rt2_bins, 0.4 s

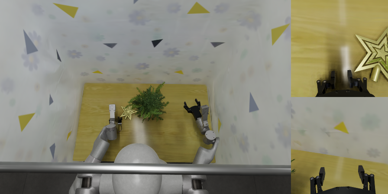R 468 -306 206, 93 29 -24, 30 -95 -1, 71. L 393 213 16, 55 7 -84, 13 -99 0, 27. Camera 72 -11 1331, 35 1 -93, 3 -100 0

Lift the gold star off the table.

0 128 128 128 128 128 128 0 109 106 139 128 128 94 161
